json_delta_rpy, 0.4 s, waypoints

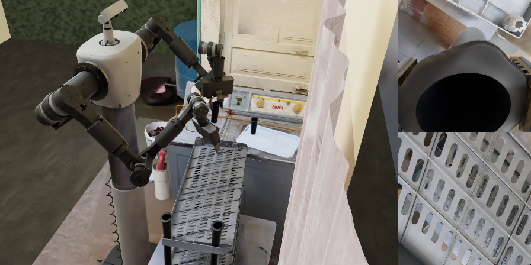R 499 -43 624, 19 28 -94, 81 -59 -1, 79. L 456 139 715, -2 -2 -100, -80 -60 3, 47. Camera 963 -1469 1715, -29 77 -56, 94 35 0

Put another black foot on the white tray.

{"right": {"position": {"x": -0.8, "y": -2.1, "z": -3.8}, "rotation": {"roll": -0.2, "pitch": 0.2, "yaw": 0.2}, "grip": 1.00}, "left": {"position": {"x": 66.0, "y": 109.3, "z": -150.5}, "rotation": {"roll": -4.4, "pitch": 5.7, "yaw": 9.7}, "grip": 0.03}}
